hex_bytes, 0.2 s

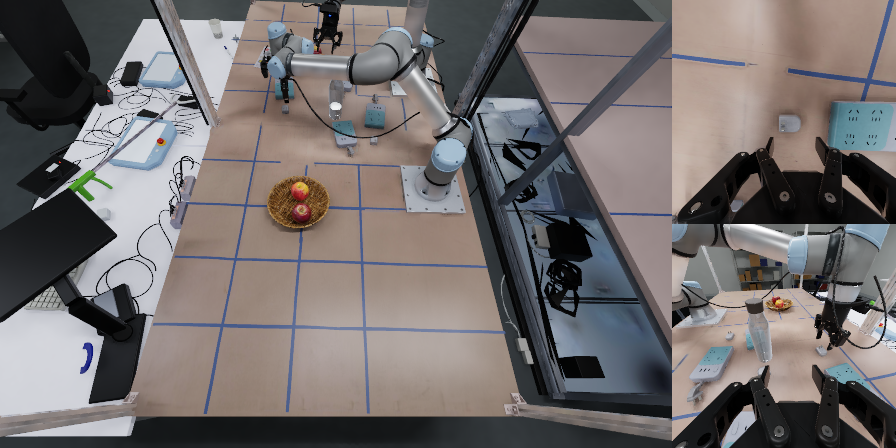R -24 815 1415, -17 50 -85, -98 0 19, 68. L -212 947 1240, 1 100 -1, -13 1 99, 68. Camera 1024, 3 87 49, 100 -4 0

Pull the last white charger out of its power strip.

8008008008008008003B480080080080080080039D
